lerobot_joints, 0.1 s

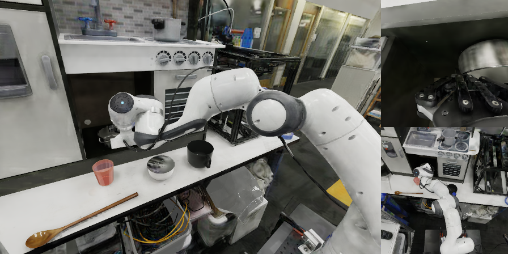R joints 11 55 19 -65 -69 137 78, 847 275 127, 67 -23 -70, 30 95 -3, 6. Camera 91 537 585, 66 -58 -48, -63 -77 8
{"j1.pos": 11.4, "j2.pos": 54.5, "j3.pos": 18.8, "j4.pos": -64.8, "j5.pos": -68.9, "j6.pos": 136.9, "j7.pos": 78.3, "grip.pos": 7}

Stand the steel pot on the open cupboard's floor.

{"j1.pos": 11.4, "j2.pos": 54.6, "j3.pos": 18.8, "j4.pos": -64.7, "j5.pos": -68.9, "j6.pos": 136.8, "j7.pos": 78.3, "grip.pos": 0}
